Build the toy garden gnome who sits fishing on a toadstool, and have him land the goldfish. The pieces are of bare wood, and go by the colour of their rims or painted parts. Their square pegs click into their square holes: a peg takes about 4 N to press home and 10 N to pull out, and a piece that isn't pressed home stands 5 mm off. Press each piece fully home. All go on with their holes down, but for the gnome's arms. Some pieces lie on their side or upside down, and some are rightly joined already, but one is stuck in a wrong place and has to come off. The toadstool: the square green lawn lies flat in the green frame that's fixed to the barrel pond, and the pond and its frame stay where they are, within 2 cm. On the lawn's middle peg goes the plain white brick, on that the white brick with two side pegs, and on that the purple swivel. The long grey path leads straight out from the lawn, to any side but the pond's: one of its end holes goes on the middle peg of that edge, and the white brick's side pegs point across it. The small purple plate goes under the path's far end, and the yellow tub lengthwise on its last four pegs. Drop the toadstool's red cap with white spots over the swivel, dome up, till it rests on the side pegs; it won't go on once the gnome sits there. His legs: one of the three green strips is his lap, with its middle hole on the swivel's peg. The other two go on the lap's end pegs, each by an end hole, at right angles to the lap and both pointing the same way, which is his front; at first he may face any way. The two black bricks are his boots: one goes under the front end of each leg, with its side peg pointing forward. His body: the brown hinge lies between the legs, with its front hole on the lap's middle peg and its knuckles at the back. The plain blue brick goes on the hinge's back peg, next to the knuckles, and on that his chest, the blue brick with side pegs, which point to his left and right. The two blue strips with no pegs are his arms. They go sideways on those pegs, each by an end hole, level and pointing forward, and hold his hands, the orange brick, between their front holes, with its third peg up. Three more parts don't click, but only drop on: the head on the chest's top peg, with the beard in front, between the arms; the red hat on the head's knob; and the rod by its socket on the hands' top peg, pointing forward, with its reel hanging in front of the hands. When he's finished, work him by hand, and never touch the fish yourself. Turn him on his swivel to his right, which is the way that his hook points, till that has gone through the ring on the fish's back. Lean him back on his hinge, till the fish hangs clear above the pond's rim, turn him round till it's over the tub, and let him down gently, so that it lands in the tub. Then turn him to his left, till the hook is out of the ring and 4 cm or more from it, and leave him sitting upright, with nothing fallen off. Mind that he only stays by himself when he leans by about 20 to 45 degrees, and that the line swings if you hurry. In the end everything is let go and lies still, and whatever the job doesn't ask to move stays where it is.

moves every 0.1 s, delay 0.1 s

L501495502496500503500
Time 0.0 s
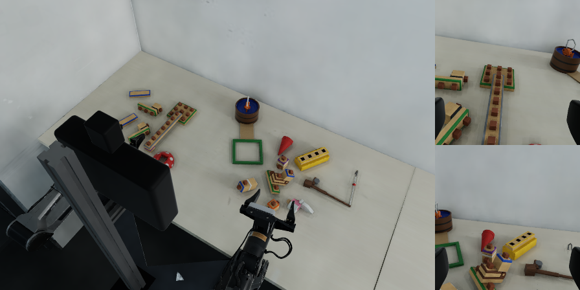C553 R543741380543504590590494457099 L421751455552525582586490449099

L503491504493500506500
L506485509489501509460
L508481512487501511460
L511482516485501511473
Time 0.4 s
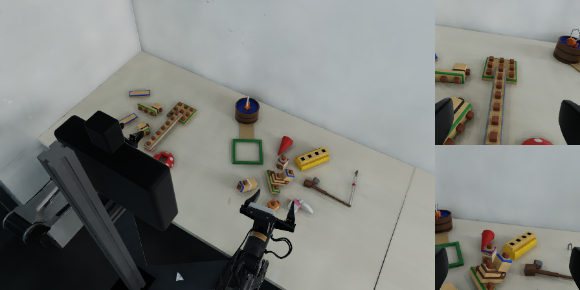C553 R543741380543504590590494457099 L422749457549536579586491450075

L512484519485501512492
L514489523485501512500
L516492526485502513500
L518496529485502513500
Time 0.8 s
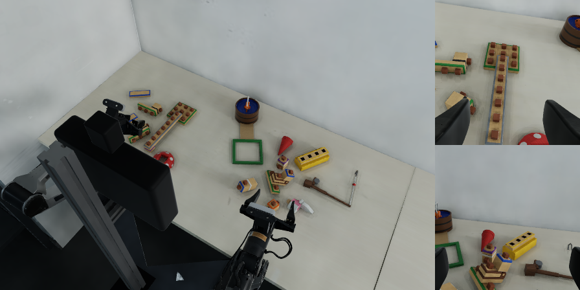C553 R543741380543504590590494457099 L426744463544556571587493451058

L519500530485503512500
L520505532485503512500
L521509533486503512500
L521514533485502511500
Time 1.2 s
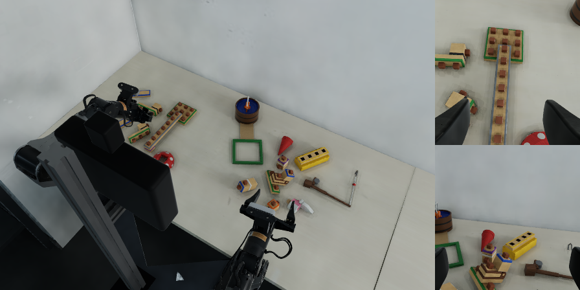C553 R543741380543504590590494457099 L432745474536573558586497450058

L520518533486502511500
L515514524490502508500
L514517522491502507500
L515521524490502508500
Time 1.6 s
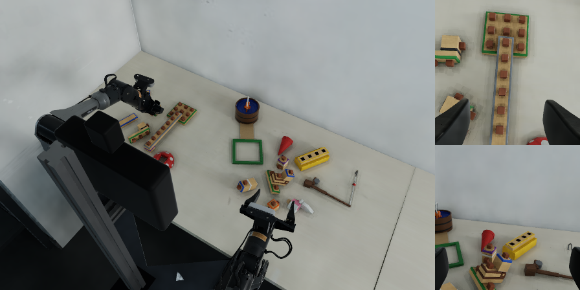C553 R543741380543504590590494457099 L438751483528585545586498450058

L513520522491502507500
L513524521491502507500
L513528521491503507500
L513528521491503507500
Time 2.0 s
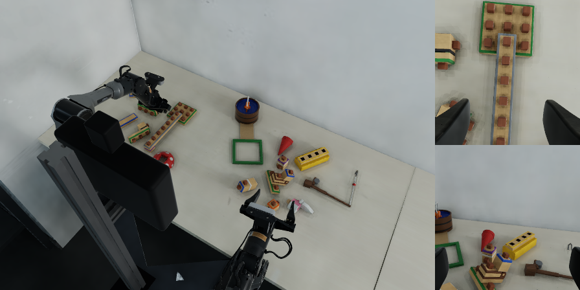C553 R543741380543504590590494457099 L442759491522591534586499449058

L511529518492503507500
L509526514493502505500
L507523511494502504500
L506519509495502504500
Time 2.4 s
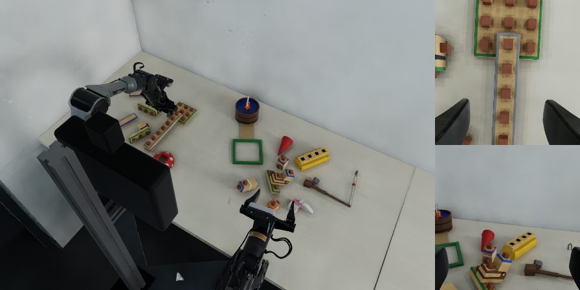C553 R543741380543504590590494457099 L445770496516595525585499447058

L505515508497501503500
L503509505
L503507504
L503505504
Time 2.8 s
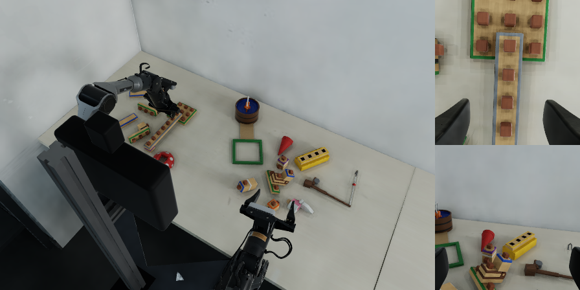C553 R543741380543504590590494457099 L446775498514597521585499447058

L504506505
L505506506
L505506506
L505507506
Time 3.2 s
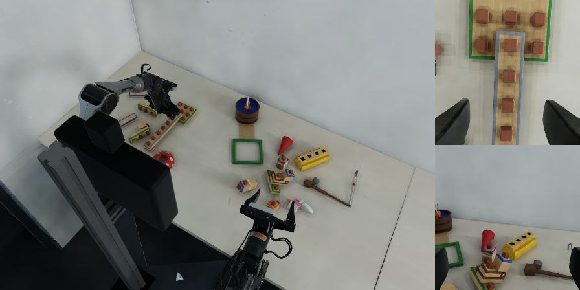C553 R543741380543504590590494457099 L446778498513597520585499447058

L504504504
L503502503
L503500502
L502500502
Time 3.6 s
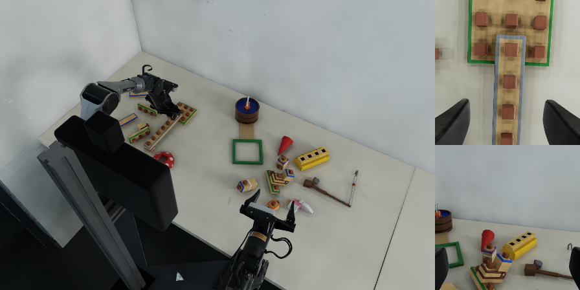C553 R543741380543504590590494457099 L447779499513597520585499447058

L502500502
L502500501
L502500500
hold
hold
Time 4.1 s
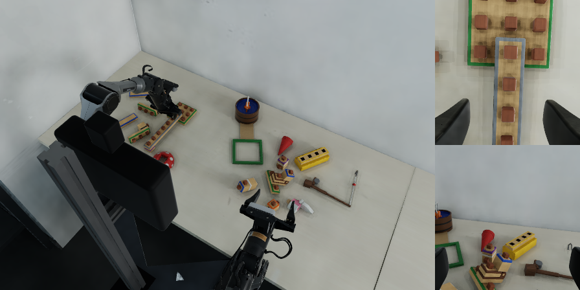C553 R543741380543504590590494457099 L447779500514597521584500446058

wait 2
L502508502
L504516504
L505521505500501500500
L505522505
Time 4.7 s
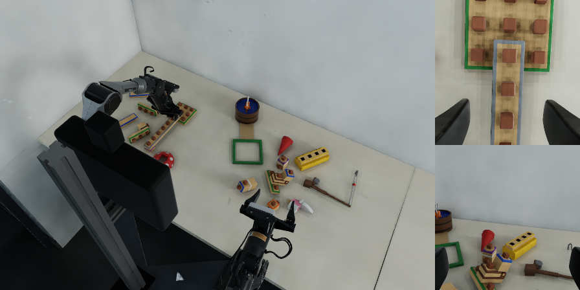C553 R543741380543504590590494457099 L448782501514597521584500446058

L504521504
L503520503
L503520503
L503519503
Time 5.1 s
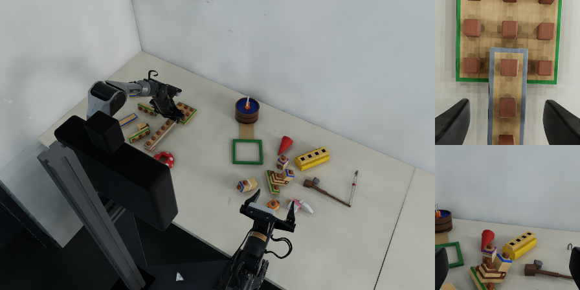C553 R543741380543504590590494457099 L450789502514597521584500446058

L502514502
L501509501
L500504500500501500460
L500502499500501500460
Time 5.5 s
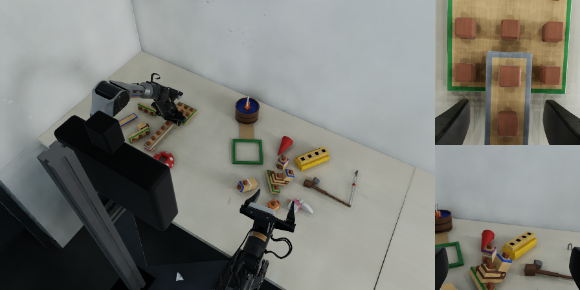C553 R543741380543504590590494457099 L450793503514597521584500446051

L500501499500501500460
L499501499499500500470
L499501499499500500470
L499501499500501500470
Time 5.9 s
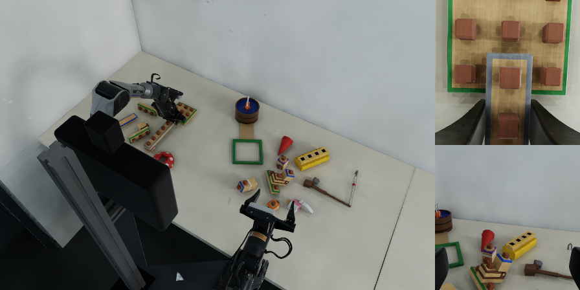C553 R543741380543504590590494457099 L450793503514597521584500446031

L499496499
L499491499
L499481499
L499471499
L499473500
L501479503
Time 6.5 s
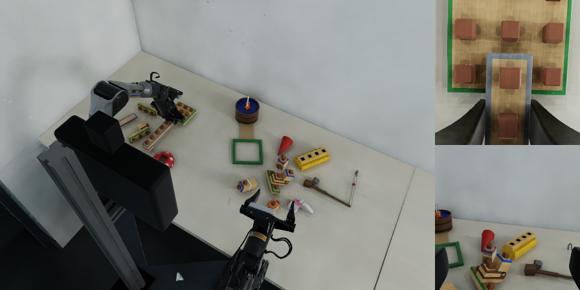C553 R543741380543504590590494457099 L450790502513597520583500445031

L501486503
L501490503
L501490503
L501490503
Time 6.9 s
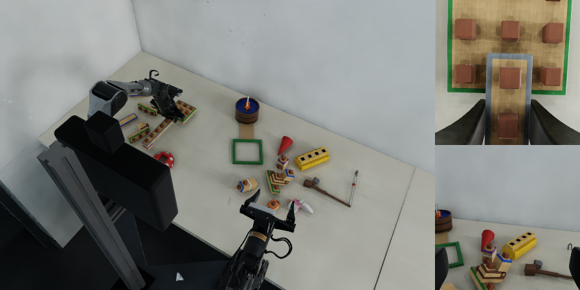C553 R543741380543504590590494457099 L450788502513597520583500445031

L501491503
L501494502
L500497501
hold
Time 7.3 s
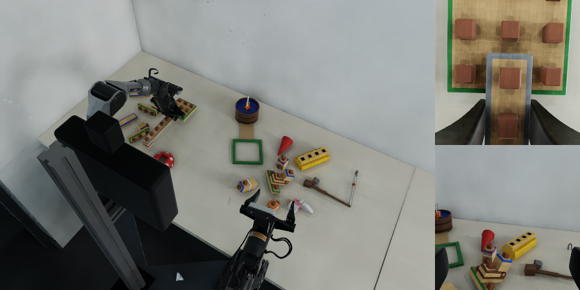C553 R543741380543504590590494457099 L450786503514597521583500445031

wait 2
L500491497
L499481494
L504473479499506501490
L509470465498512501490
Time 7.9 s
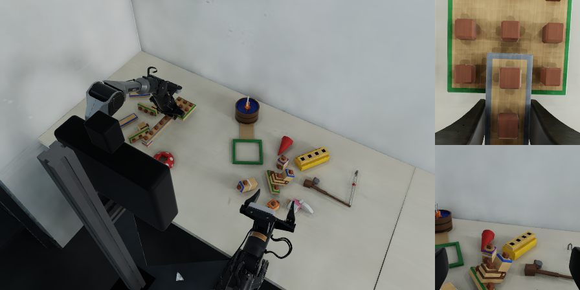C553 R543741380543504590590494457099 L450782502514597521583500445031

L518475460498518502490
L524483459498520502490
L519493469498516502490
L523496473498516502490
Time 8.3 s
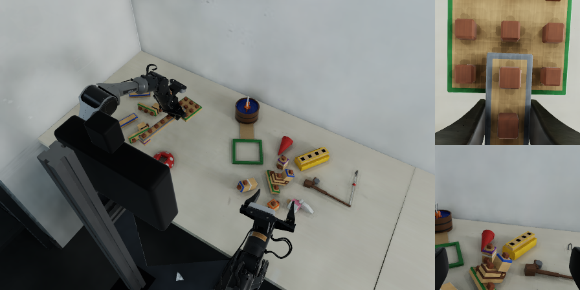C553 R543741380543504590590494457099 L456773492517597518573500431031

L527496474498518502490
L523497479499515502490
L528498481499516501490
L532500480499517501490
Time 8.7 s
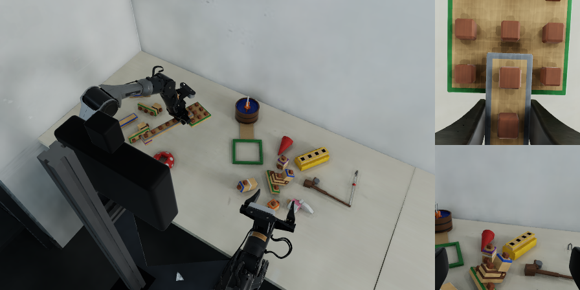C553 R543741380543504590590494457099 L464770484519597514559500420031

L527502483499515501490
L530504482499516501490
L533505482499517501490
L531505484499515501490
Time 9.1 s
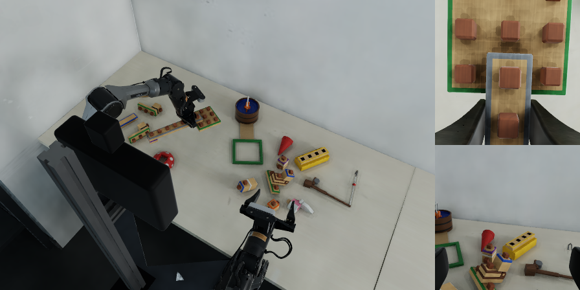C553 R543741380543504590590494457099 L474769479521597511545500411031

L534507483499516501490
L536509482500516501490
L536509482500516501490
L537512482500515501490
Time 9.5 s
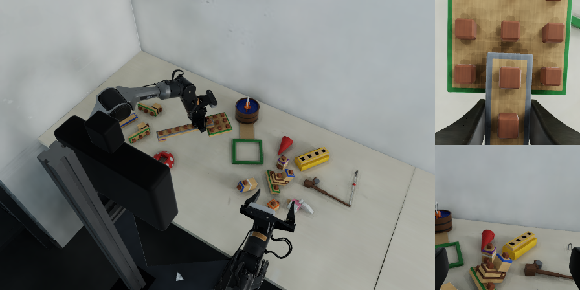C553 R543741380543504590590494457099 L485770475523597507528500404031

L538514482499515501490
L538516483499514500490
L537519483500514500490
L537522483500513500490
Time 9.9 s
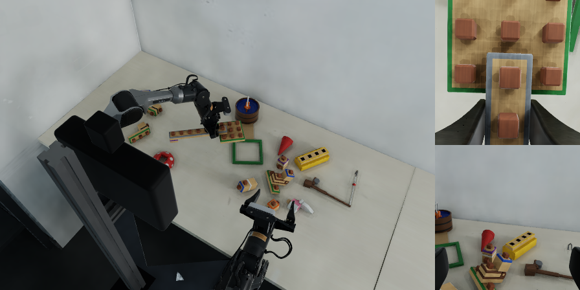C553 R543741380543504590590494457099 L498774470524597503513500401031

L535522485500512500490
L524517489500508500490
L518517493500506500490
L515518495500504500490
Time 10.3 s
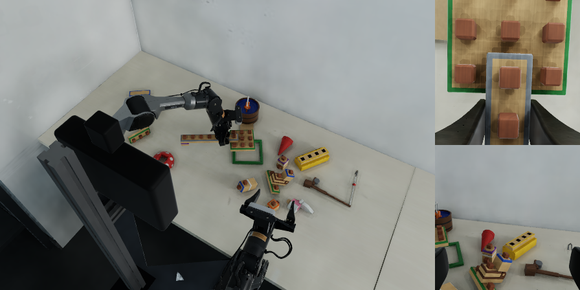C553 R543741380543504590590494457099 L508779466525597501501500400031

L515518496500504500490
L514517496500503500490
L514514497500503499490
L511510498
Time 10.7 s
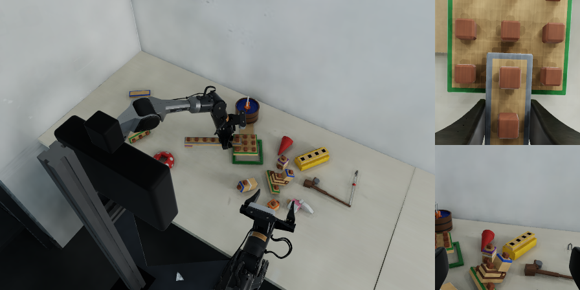C553 R543741380543504590590494457099 L511784465524597499498500400031

L508510498
L506511499
L505512499
L504513499
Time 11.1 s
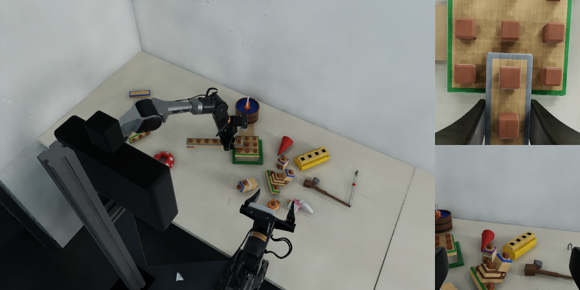C553 R543741380543504590590494457099 L513786465525597499497500400031

L503513498
L502511497
L501510497
L501508497
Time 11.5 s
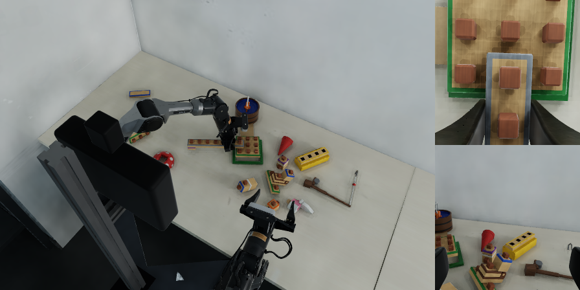C553 R543741380543504590590494457099 L513787465525597499497500400031

L501508497
L501508497
L501508497
L500507497
L500504498
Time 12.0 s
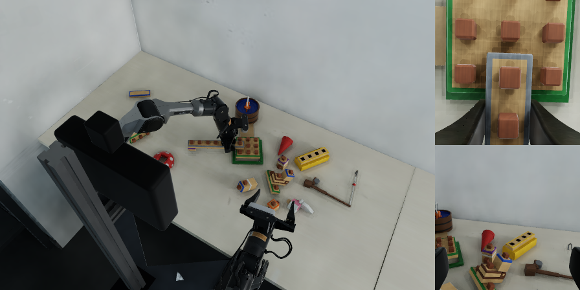C553 R543741380543504590590494457099 L514789465525597499497500400031

hold
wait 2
L500502500
L500504500
L500505500
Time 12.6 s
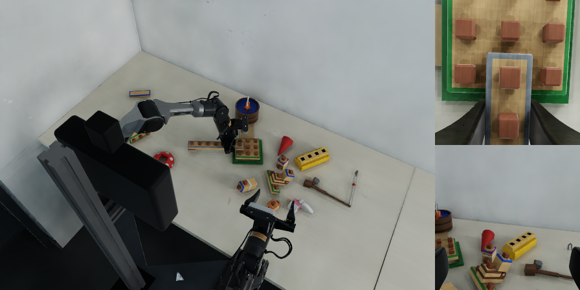C553 R543741380543504590590494457099 L514790465525597499496500400031

L500504500
L500504500
L500504500
L499505500
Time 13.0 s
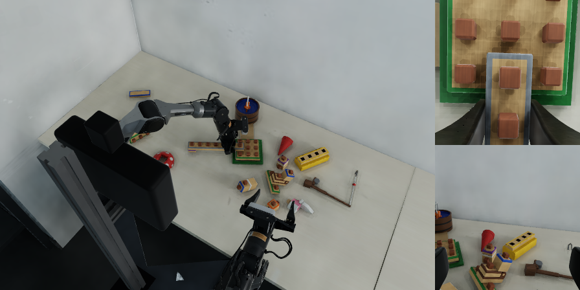C553 R543741380543504590590494457099 L514791465525597499496500400031

L499505500
L500505500
L500505500
L500504500
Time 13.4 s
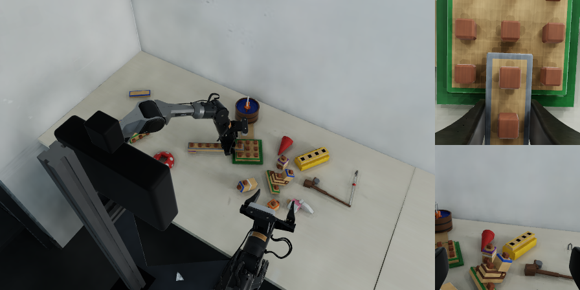C553 R543741380543504590590494457099 L514792465525597499496500400031

L500502500
hold
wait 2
L499500500500500500519
L499501500500500500519
